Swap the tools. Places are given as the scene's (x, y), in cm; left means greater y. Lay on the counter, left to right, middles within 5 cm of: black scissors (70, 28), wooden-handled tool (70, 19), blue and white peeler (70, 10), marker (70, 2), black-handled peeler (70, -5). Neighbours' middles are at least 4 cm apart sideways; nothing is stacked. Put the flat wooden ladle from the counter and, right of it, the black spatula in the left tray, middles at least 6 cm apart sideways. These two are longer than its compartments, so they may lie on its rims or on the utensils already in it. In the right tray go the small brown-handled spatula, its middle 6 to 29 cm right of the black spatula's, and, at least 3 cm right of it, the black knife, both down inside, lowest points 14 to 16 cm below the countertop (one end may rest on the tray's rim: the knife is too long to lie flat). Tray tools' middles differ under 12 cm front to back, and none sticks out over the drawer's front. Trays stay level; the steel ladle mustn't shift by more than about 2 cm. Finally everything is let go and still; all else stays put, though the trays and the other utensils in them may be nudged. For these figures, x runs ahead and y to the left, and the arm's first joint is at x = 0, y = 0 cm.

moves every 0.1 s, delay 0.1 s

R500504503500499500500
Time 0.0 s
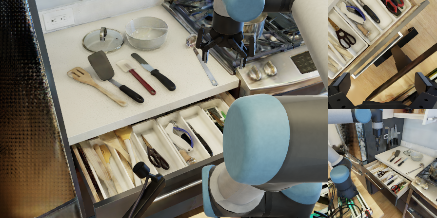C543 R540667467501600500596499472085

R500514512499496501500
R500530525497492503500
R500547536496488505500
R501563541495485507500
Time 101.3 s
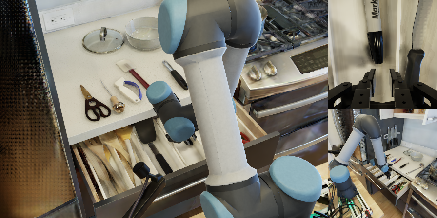C543 R525775500538591517582458539019

R499513502
R499513502
R499513502
R498508501498500505500
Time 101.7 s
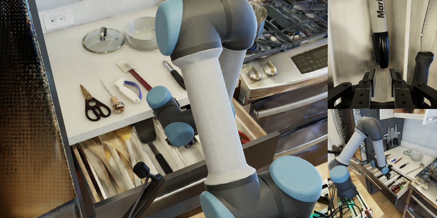C543 R525780500538591517582458539019

R496503500496500509500
R494498499494500514500
R492498498493500516500
R492497497492500518500
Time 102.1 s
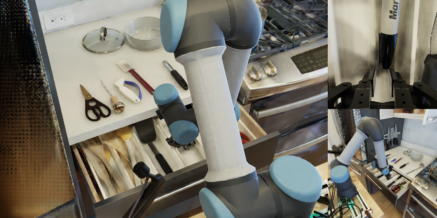C543 R524781499524596511587473541019

R492497497492500518500
R492496497492500518500
R491496498492500519500
R491496497492500518500
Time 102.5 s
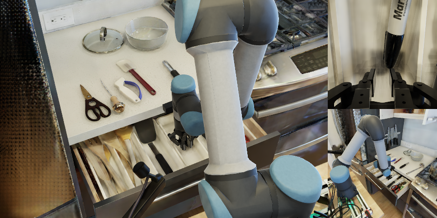C543 R521780498501600500590498543019

R492496497492500518500
R494496497493500514500
R495496499494500512500
R497497500497500506500
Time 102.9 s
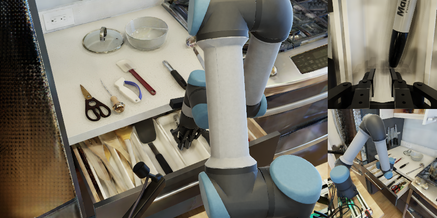C543 R519779497483598491589520542019

R498497502500500503500
R499492507504503498507
R499487513507506495507
R499485517511509492507
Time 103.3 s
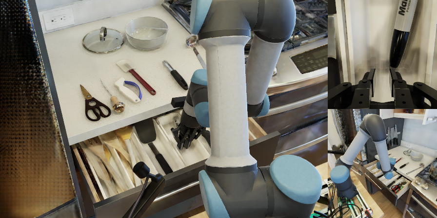C543 R519777498483598494590518539026

R498486517513511491500
R497489514512510492500
R497490511509508493500
R498493507505504496500
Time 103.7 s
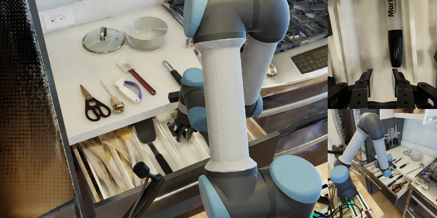C543 R518774503494599509596504529026

R499496503502502498500
R499497503
R498497502
R498497503
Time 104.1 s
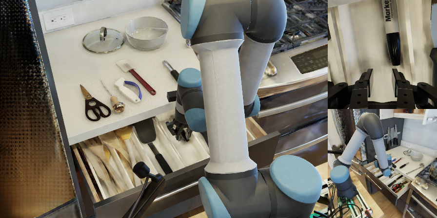C543 R519774504496599510596501527026

R498497502
R499498502
hold
hold
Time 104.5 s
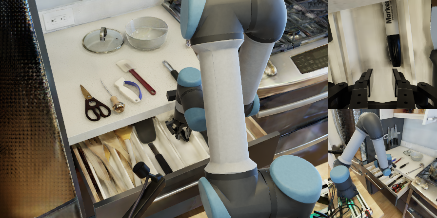C543 R518773504495599511596501528026

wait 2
R502500500502498496493
R504500501503496492493
R506501501505494487494
R507502500506494484500
R507503500506493483500
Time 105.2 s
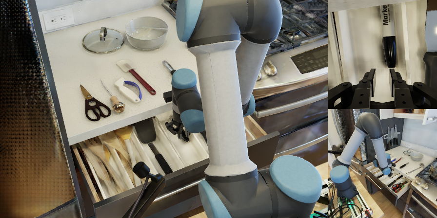C543 R520773505508598517593486533019

R507503501506493483500
R505507501504495487500
R504511500503496491500
R502515499501498496500
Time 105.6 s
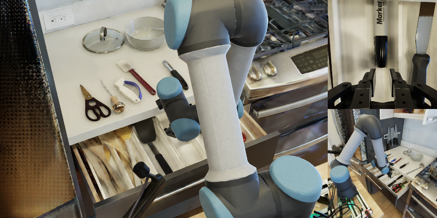C543 R522774505524594524587468538019

R502516499
R501517499
R501517499
R501512499
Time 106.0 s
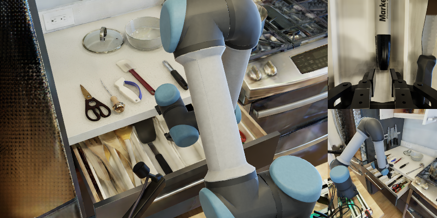C543 R522779505525594525586467538019

R501506500
R498502499498500504500
R496501498496500509500
R494500496493500515500
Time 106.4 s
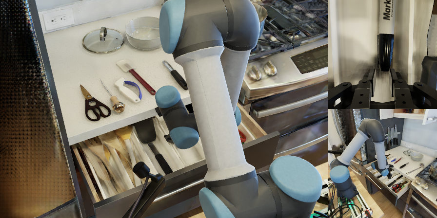C543 R521780505520595523588472539019

R494499496492500518500
R493499495491500519500
R493499495491500519500
R492499495491500519500
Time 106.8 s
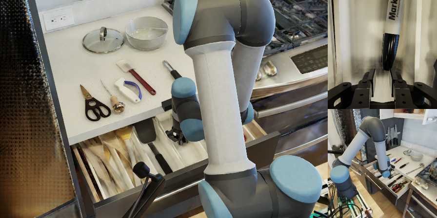C543 R519780504498599513591497541019

R493498495491500519500
R494498495493500516500
R495499496494500513500
R497500497497500507500
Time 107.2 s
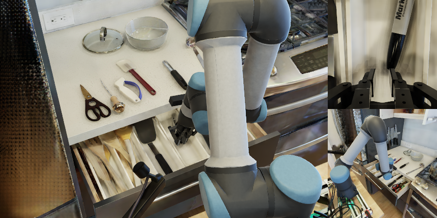C543 R516779503477597504589520540019

R500500498498500502500
R502496503501503498507
R502490507502505496507
R501489511504508493506
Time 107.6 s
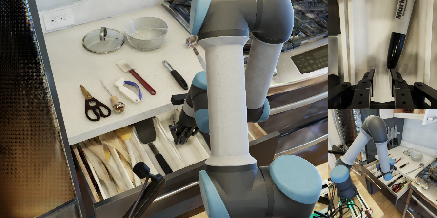C543 R516777504477597504591520537026

R500490510505510491500
R499493510506512490500
R499492510506512490500
R500494509505509492500
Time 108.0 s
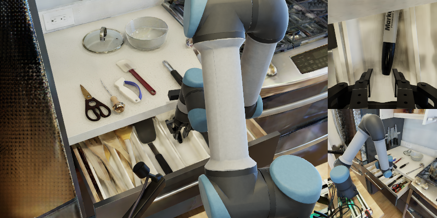C543 R516774507490599513597506525026

R500495507504507494500
R500497504503503497500
R499499502
hold
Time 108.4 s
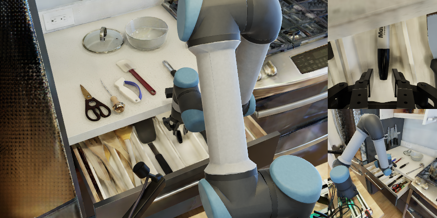C543 R516773509497598517598500520026

hold
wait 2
R500506501500499499500
R500511503501497498500
R500515504501496498500
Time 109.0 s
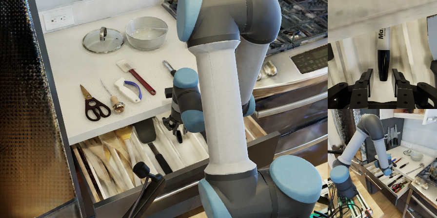C543 R516774509497598518598499521026

R500516504502496498500
R500517503
R500517503
R500511502
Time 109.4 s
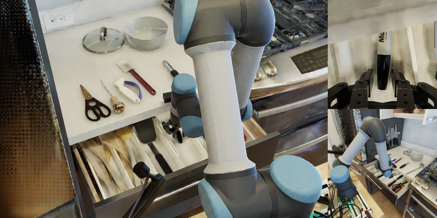C543 R516780511498598520597497525026

R500505501
hold
hold
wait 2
R500499499500500500474
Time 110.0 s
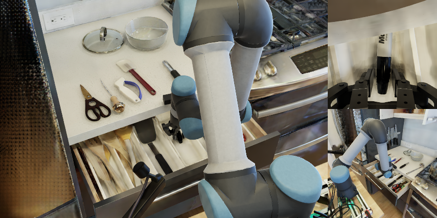C543 R516781511498598520597497525026

R500498499500500500474
R500498499500500500475
R500499500500500500481
R503487495500500500481
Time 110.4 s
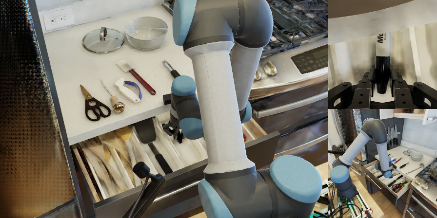C543 R516781511498598519597497525019

R505475490500500500481
R512465476
R517464466
R521463458
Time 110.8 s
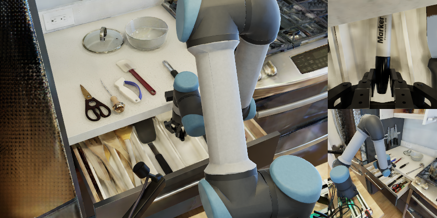C543 R519771503499598519597497525019

R520463459
R514455471
R509448483
R503442495
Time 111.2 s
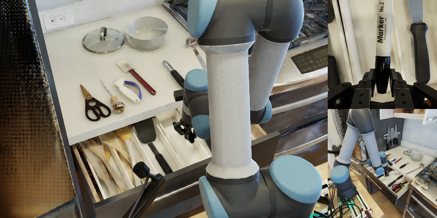C543 R525755492499598519597497525019

R501443497
R500453500
R500462500
R500480500
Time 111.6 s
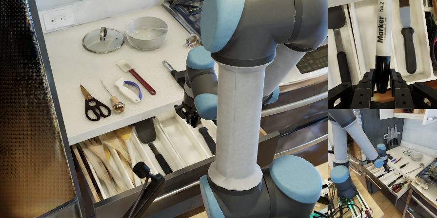C543 R526738491499598519597497525019

R499490501
R499499501
hold
hold
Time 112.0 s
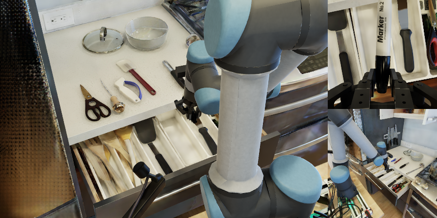C543 R525736491498598519597497525019

hold
R497499507500499501490
R489498526500496501490
R479498550500493501490
R468499570499490500490
R461502580499488499490
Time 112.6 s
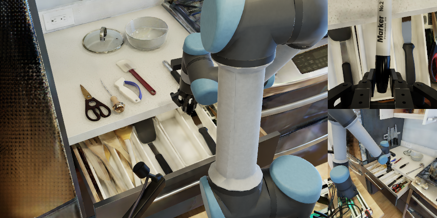C543 R519735507496598519595498532019

R457505581500487499490
R458508572500488500490
R464508557500490500490
R476507536499493500490
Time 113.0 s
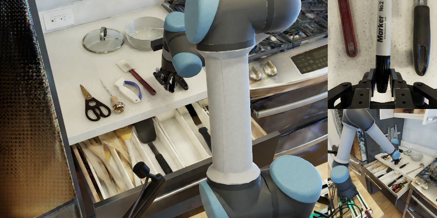C543 R504736534494598518589497546019

R489504515500497500490
R497502503
R500501499
hold
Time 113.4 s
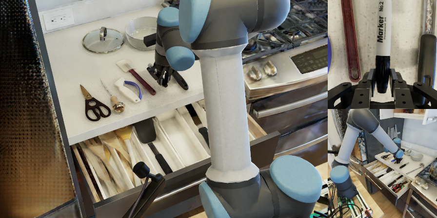C543 R501737538493598518588497548019

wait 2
R499505499
R499509499
R498512499
R499512499
R499509499
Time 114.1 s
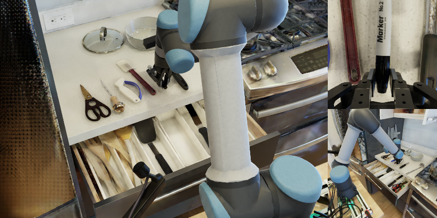C543 R501740538493598519588497548019

R500505499
R500502499
hold
R500501499500500499514
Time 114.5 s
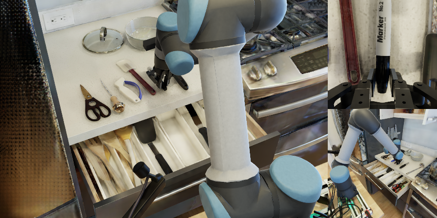C543 R501741538493598518588497548019

R500501499500500500509
R500501499500500500509
hold
hold
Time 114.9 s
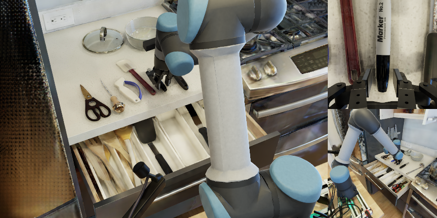C543 R501741538493598518588497548028

hold
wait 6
R500489500
R500479500
R500472501
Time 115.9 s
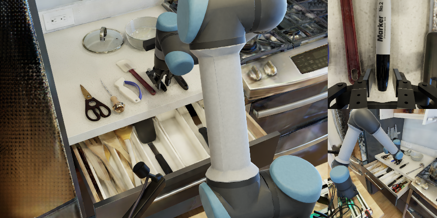C543 R501739537493598518588497548028

R500473501
R500482502
R500490502
R500495502
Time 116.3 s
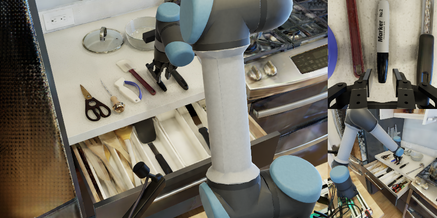C543 R501733537493598518588497548028

R500496502
R500496502
R500497501
R500498501
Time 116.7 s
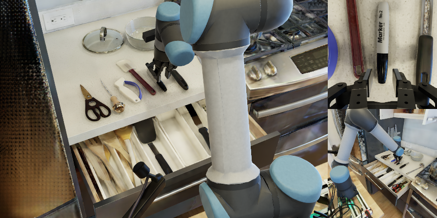C543 R501732537493598518588497548028

hold
hold
R495499504499499500500
R483499515497498499500
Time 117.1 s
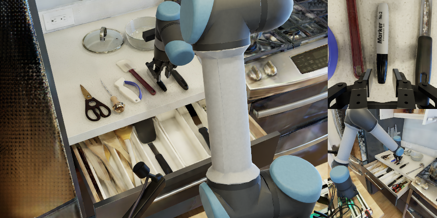C543 R500732538493598518588497548028

R466498527495496499500
R452499533493495498500
R448499531493494498500
R452501524494495498500
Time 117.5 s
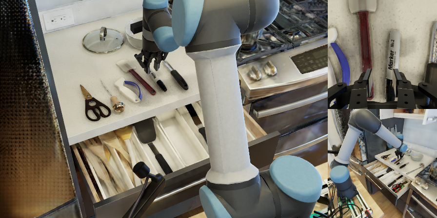C543 R486730549494599511585499553028

R467502514496497499500
R484503505
R495504500
R499504498
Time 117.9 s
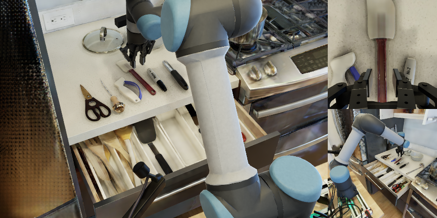C543 R478729553495600508583500555028

R499504498
R499504498
R498503499
R499502499
R499502499
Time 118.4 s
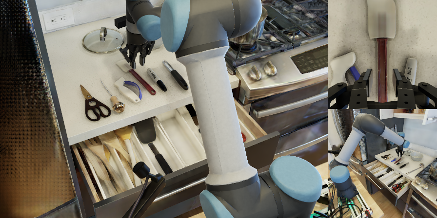C543 R478730553495600507583500555028

hold
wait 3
R500506500
R501511500
R501514499
